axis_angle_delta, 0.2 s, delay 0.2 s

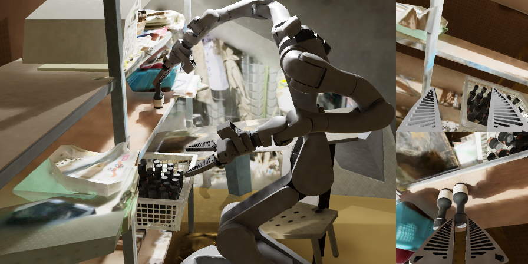R 588 -354 126, 62 -17 -77, 27 96 0, 26. L 349 252 2, 92 -2 -39, 11 -94 31, 119. Camera 113 1715 652, 13 -93 -34, -99 -14 0

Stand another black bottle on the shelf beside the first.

right position: 0.1 0.0 0.0; rotation: -0.14 -0.96 -0.25 0.2; gripper: 3.8
left gripper: 11.9
